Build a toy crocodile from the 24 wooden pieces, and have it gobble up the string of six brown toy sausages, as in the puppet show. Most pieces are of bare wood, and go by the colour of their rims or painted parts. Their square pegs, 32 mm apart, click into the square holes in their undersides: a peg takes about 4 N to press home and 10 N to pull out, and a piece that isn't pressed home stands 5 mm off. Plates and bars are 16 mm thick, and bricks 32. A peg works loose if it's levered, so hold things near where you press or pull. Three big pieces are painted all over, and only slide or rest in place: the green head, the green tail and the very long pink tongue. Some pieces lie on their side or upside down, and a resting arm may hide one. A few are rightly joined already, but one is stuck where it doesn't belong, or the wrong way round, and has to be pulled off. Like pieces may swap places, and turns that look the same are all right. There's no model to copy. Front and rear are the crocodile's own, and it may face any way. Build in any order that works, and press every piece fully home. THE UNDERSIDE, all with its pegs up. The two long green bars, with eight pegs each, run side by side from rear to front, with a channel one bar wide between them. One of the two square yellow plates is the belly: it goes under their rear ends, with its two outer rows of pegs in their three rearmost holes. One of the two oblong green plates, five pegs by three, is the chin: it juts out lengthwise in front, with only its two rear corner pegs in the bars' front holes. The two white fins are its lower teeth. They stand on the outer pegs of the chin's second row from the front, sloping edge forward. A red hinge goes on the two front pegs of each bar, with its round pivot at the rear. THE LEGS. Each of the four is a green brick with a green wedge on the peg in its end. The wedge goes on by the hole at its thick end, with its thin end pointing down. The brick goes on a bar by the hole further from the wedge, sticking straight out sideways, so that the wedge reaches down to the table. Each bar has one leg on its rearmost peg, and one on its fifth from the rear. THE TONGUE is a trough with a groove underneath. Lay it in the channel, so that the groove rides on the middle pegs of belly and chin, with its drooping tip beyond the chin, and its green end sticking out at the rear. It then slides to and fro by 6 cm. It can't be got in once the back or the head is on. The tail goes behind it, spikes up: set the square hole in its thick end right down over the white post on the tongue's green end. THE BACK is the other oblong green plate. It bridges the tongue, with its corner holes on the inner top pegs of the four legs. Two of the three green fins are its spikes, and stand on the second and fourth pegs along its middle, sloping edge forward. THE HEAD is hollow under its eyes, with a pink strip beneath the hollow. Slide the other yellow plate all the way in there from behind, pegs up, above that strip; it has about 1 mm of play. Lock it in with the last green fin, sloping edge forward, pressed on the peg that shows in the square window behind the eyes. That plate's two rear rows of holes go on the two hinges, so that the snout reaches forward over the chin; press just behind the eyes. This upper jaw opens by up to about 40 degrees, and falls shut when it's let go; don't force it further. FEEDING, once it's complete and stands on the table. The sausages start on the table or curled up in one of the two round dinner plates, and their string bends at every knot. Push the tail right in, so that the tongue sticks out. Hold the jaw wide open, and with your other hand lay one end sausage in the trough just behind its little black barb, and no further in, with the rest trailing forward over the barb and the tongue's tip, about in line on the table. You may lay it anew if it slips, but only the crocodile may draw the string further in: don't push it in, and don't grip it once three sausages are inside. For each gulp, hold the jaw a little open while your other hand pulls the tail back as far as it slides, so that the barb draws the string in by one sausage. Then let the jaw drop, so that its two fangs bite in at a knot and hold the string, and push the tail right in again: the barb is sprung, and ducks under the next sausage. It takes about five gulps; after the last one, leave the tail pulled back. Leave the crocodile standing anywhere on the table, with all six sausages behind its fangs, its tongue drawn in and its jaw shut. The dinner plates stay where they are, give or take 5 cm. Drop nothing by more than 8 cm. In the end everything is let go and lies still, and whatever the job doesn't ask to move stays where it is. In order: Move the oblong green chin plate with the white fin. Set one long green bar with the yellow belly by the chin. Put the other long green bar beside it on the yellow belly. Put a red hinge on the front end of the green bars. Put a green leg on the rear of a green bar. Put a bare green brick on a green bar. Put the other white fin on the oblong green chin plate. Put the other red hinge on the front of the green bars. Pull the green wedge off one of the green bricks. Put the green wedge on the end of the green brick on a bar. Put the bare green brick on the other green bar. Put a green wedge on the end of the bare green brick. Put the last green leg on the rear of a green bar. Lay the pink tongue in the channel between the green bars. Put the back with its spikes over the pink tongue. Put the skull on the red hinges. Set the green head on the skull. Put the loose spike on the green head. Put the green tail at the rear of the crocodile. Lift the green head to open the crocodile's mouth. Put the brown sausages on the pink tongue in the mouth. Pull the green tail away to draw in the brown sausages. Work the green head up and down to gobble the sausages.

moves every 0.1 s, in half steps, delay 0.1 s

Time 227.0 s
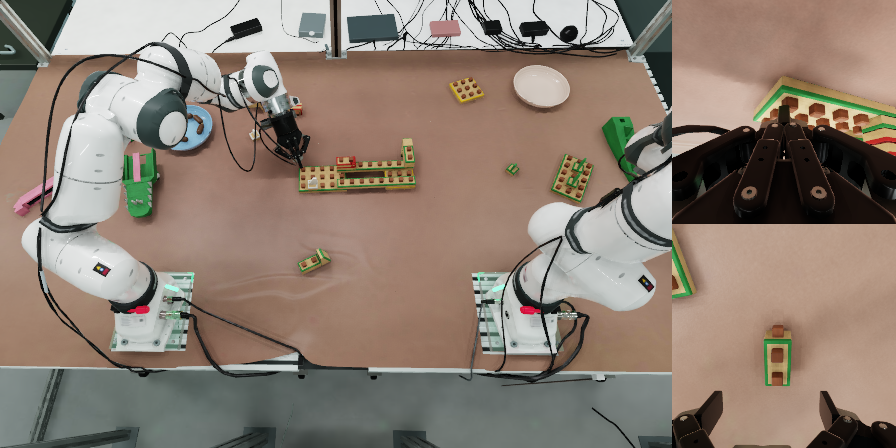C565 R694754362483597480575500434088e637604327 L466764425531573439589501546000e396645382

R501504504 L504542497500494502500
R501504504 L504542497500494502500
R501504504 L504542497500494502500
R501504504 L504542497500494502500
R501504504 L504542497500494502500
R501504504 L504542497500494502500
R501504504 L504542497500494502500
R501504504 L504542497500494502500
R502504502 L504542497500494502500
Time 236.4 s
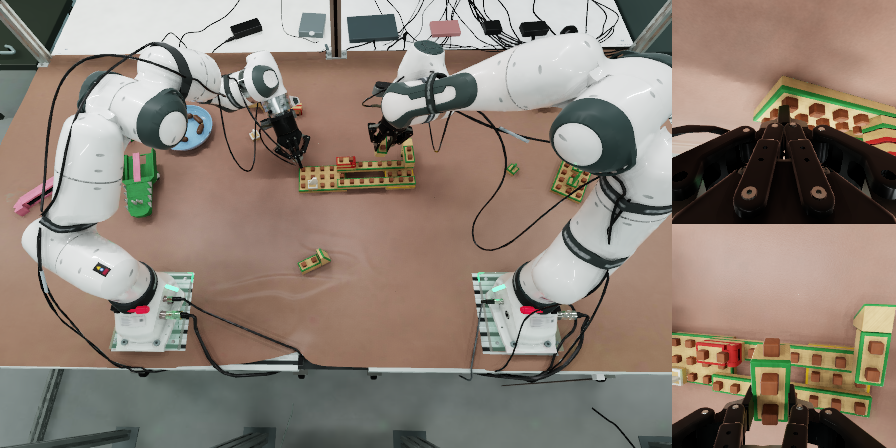C565 R527741424477597495597523507032e603612349 L466764425531573439589501546000e396645382

R493508519504506501490 L504542497500494502500
R506508525504508499490 L504542497500494502500
R505506523504508499490 L504542497500494502500
R505506523504506499490 L504542497500494502500
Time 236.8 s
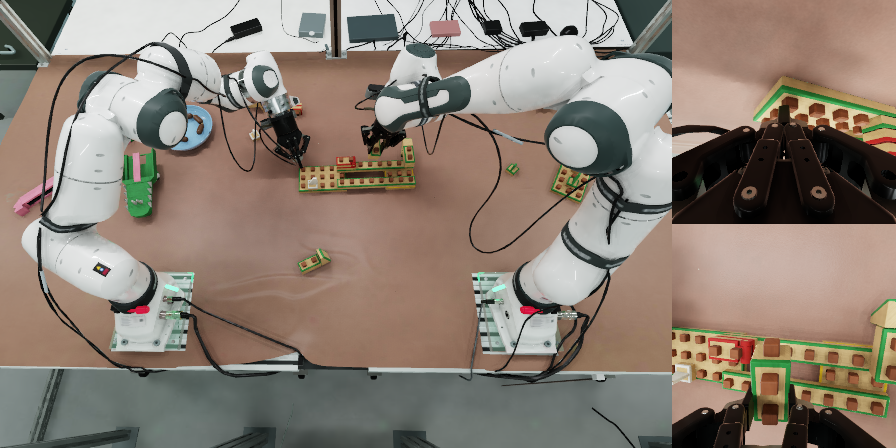C565 R525741424477597495597523507032e602613349 L466764425531573439589501546000e396645382

R505506521504506499490 L504542497500494502500
R505508518502506500490 L504542497500494502500
R502506512 L504542497500494502500
R499504506 L504542497500494502500
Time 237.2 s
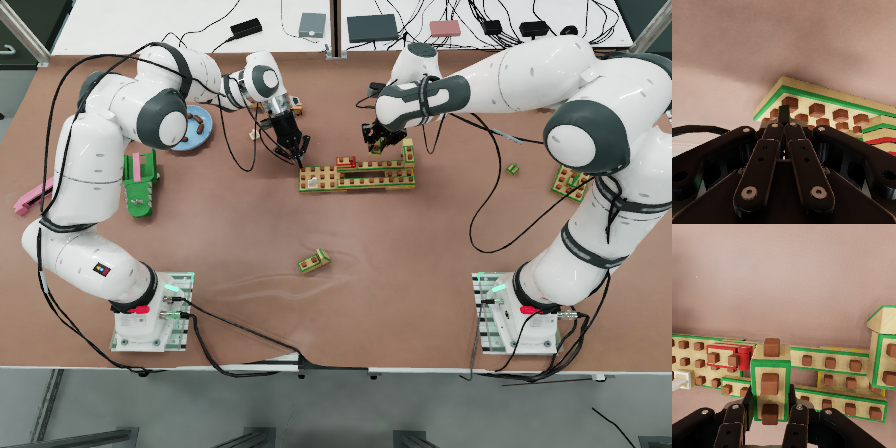C565 R526742426477597496597523504032e601613349 L466764425531573439589501546000e396645382

L504542497500494502500
L504542497500494502500
L504542497500494502500
L504542497500494502500
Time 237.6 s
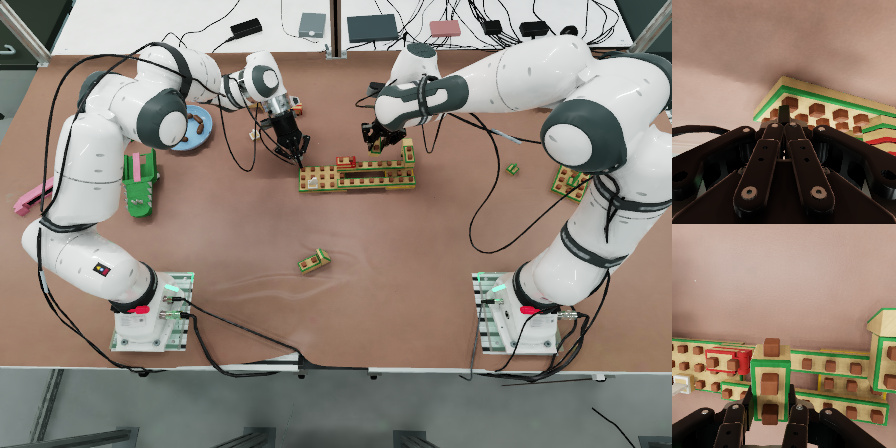C565 R526742427477597497597523504032e600614350 L466764425531573439589501546000e396645382

L504542497500494502500
R501516496 L504542497500494502500
R501534496 L504542497500494502500
R503550495 L504542497500494502500
R501558494 L504542497500494502500
R501548492 L504542497500494502500
R499540490 L504542497500494502500
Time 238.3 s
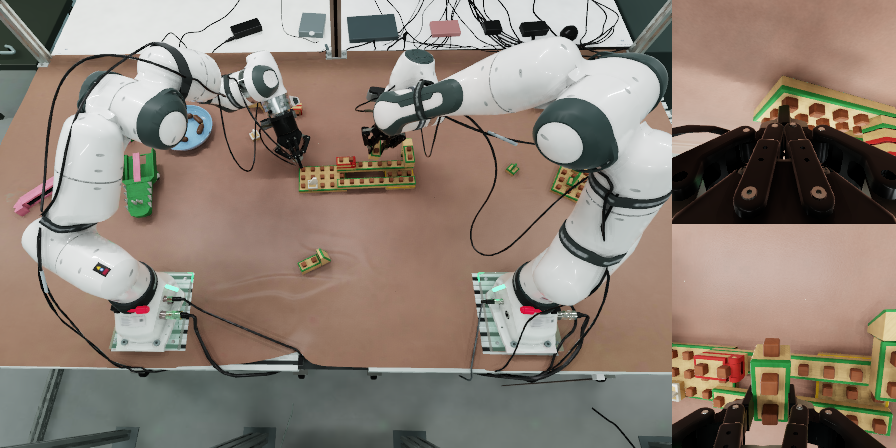C565 R526749427478597497597522503032e599616353 L466764425531573439589501546000e396645382

R499532490 L504542497500494502500
R499526490 L504542497500494502500
R499522492 L504542497500494502500
R501518492501494504490 L504542497500494502500
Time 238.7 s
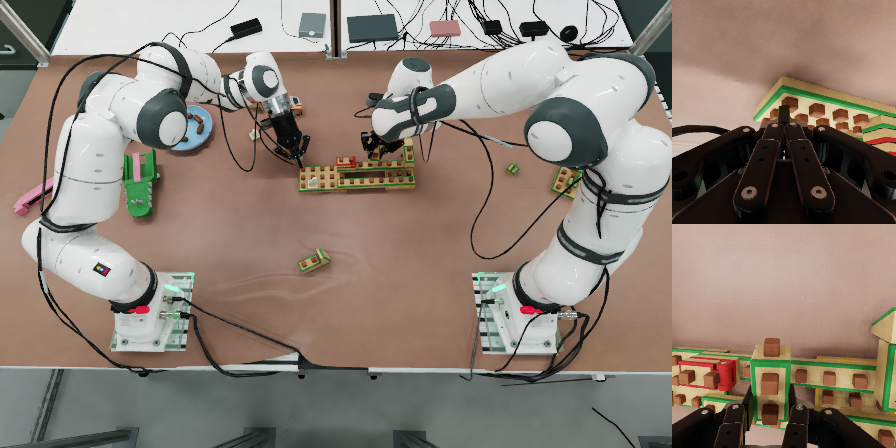C565 R526753427478598497598522502032e597617355 L466764425531573439589501546000e396645382

R501518492501494504490 L504542497500494502500
R501518492499494504490 L504542497500494502500
R501520492 L504542497500494502500
R501516492 L504542497500494502500
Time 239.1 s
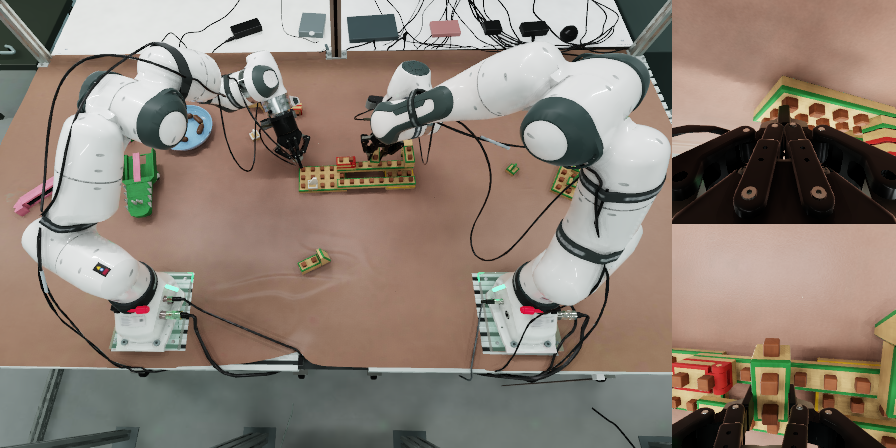C565 R526756427478598497598522503032e596618356 L466764425531573439589501546000e396645382

R501510494 L504542497500494502500
R499506494 L504542497500494502500
R499502494 L504542497500494502500
R499500496 L504542497500494502500
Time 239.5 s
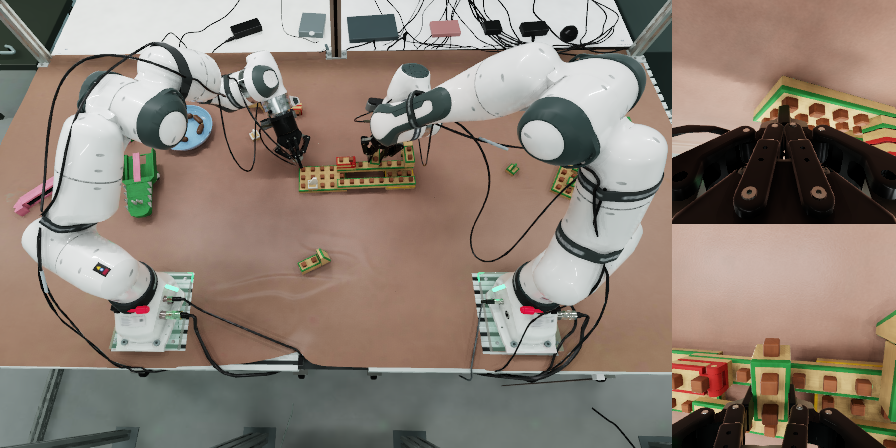C565 R526757427478598496598522503032e596619356 L466764425531573439589501546000e396645382

R499500496 L504542497500494502500
R501502496 L504542497500494502500
R504502497 L504542497500494502500
R506502497 L504542497500494502500
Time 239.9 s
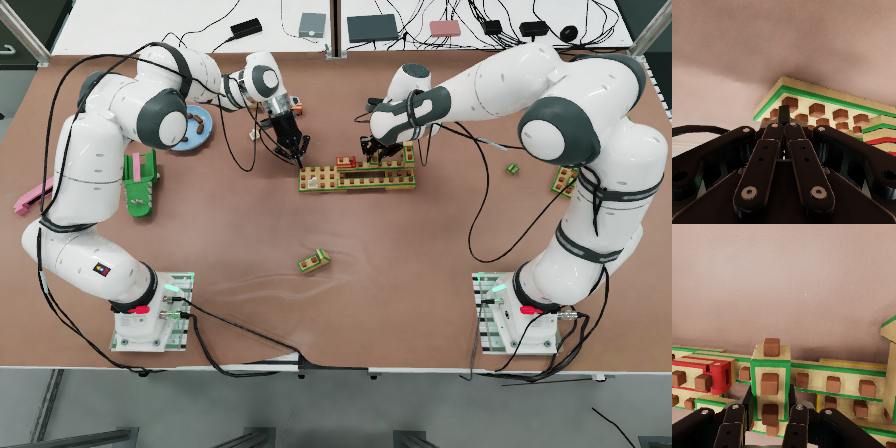C565 R525757426477597496597524504032e596619356 L466764425531573439589501546000e396645382

R504502497 L504542497500494502500
L504542497500494502500
L504542497500494502500
L504542497500494502500
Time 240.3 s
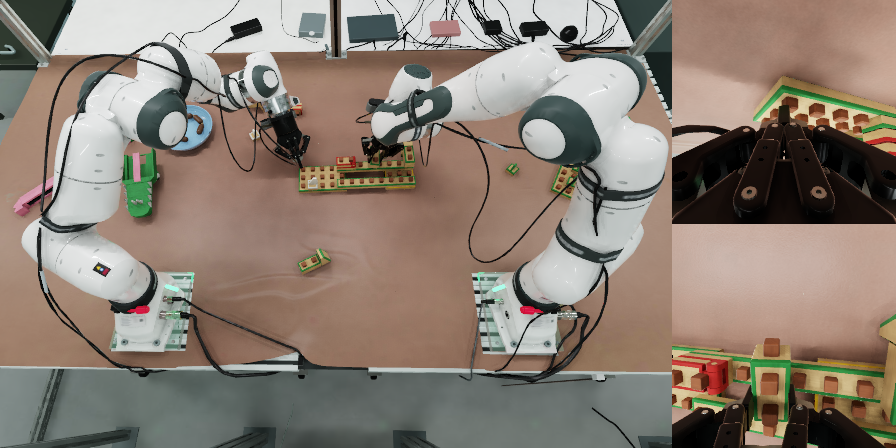C565 R526758426476597496597524505032e596619357 L466764425531573439589501546000e396645382

L504542497500494502500
L504542497500494502500
R500504500 L504542497500494502500
R500510500 L504542497500494502500
R500516500 L504542497500494502500
R500520500 L504542497500494502500
R500518500 L504542497500494502500
R498514500 L504542497500494502500
R495512505 L504542497500494502500
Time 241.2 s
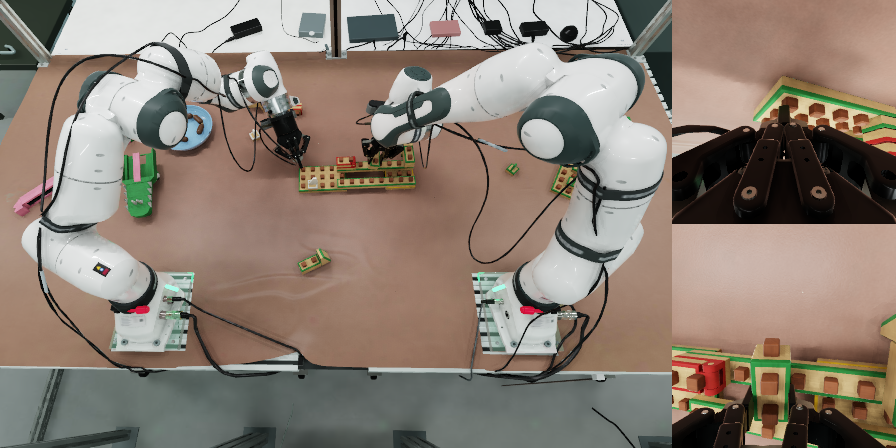C565 R526759426476597496597524504032e596619357 L466764425531573439589501546000e396645382

R491512507 L504542497500494502500
R488512512 L504542497500494502500
R484512514 L504542497500494502500
R480512519 L504542497500494502500
R477512521 L504542497500494502500
R475514524 L504542497500494502500
R475514524 L504542497500494502500
R480516519 L504542497500494502500
